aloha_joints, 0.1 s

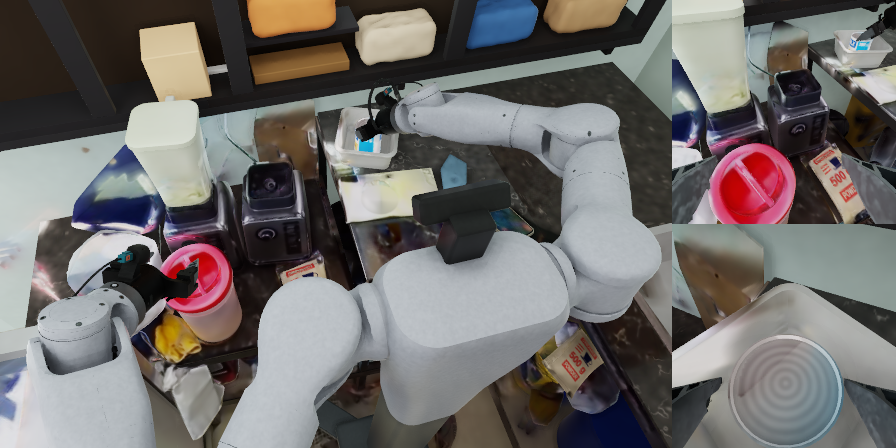R joints -8 -56 -11 -73 101 27 -18, 642 -93 331, 65 27 -71, 39 -92 0, 81. L joints -3 54 5 -127 -63 23 -45, 259 395 470, 76 -34 -56, -41 -91 -1, 83. Camera -216 222 1168, 56 -15 -81, -25 -97 0
[-0.050, 0.944, 0.089, -2.222, -1.097, 0.406, -0.793, 1.00, -0.141, -0.970, -0.184, -1.279, 1.771, 0.470, -0.320, 0.99]

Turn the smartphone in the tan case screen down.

[-0.050, 0.944, 0.089, -2.222, -1.097, 0.406, -0.793, 1.00, -0.115, -0.948, -0.173, -1.312, 1.789, 0.496, -0.338, 1.00]
